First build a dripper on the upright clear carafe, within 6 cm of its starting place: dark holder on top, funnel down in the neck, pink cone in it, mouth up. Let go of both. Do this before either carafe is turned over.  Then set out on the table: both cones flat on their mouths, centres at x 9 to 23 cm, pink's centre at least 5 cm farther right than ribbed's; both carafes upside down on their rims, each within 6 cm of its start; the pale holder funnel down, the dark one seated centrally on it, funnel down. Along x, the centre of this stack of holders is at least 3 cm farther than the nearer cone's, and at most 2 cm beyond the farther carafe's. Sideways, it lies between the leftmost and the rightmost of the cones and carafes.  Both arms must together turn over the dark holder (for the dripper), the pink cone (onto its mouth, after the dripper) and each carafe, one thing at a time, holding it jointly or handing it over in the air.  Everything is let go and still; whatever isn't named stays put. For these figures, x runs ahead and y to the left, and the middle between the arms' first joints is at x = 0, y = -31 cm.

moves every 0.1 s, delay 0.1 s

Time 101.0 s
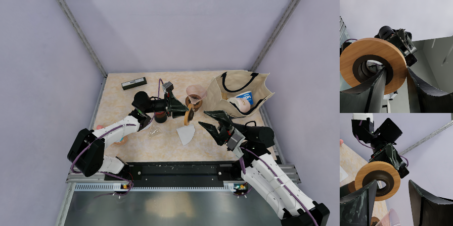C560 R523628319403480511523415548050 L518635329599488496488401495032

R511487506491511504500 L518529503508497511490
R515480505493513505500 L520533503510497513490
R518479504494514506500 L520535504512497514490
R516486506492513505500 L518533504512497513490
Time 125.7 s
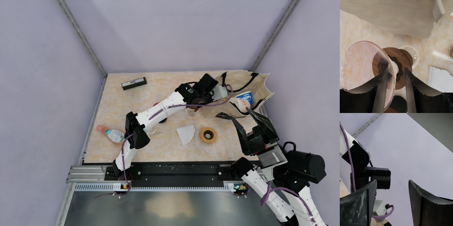C560 R548598309424456547559423523050 L539662367545574550530540414016

R511493511499511498500 L500501499499500500494
R514496517498515497500 L500501499499500500494
R515499520497517497500 L500501499499500500494
R516503521496517496500
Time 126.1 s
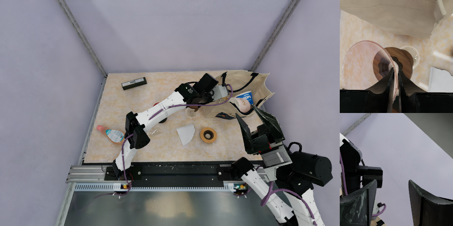C560 R551594310428455552561422517050 L540662367545574550530541414006

R516504521496517496500
R517505519496517496500 L499495499500500499494
R517507519496517495500 L498488498501500497494
R518509519496518495500 L497482497502500496494
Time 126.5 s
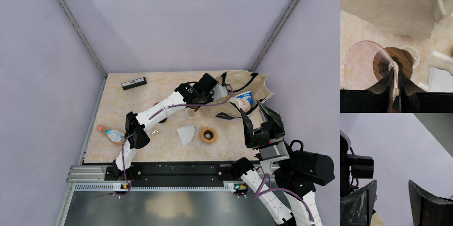C560 R555594315435458563560421510050 L540662367545574550530540414006

R518510518496518494500 L496476497502500495494
R519512518496517494500 L494469496503500494494
R518513517495517494500 L493463495504500493494
R518514516495516494500 L491455494505500492494
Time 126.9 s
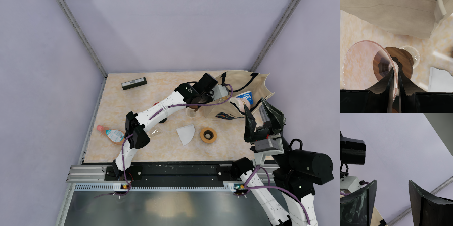C560 R560596319443462573558418502050 L539662367545574550530540413006

R519514515495517493500 L489447493506499490494
R520515514495517493500 L487439492508499489494
R520516513495516493500 L485434492508499488494
R520517513495516493500 L486435492505498484494
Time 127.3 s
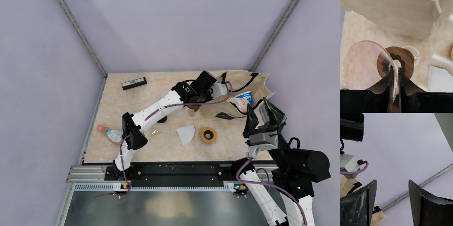C560 R566600322452468582553415498050 L538655366549571551531540414006

R520518512495516493500 L488438492502497481494
R521520512495516493500 L493447493496496478494
R521522511494516493500 L497455495492495476494
R520526511494515492500 L502463496488495475494
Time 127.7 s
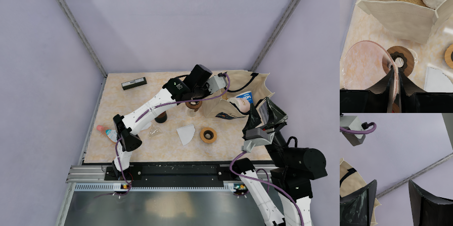C560 R571603325462473588547412494050 L536644364556566551538534414006

R519530511493515491500 L506466496486496474494
R516536512492513490500 L509465495485496474494
R513541512490511489500 L510463495485497473494
R505545512490506489500 L511461494485497473494
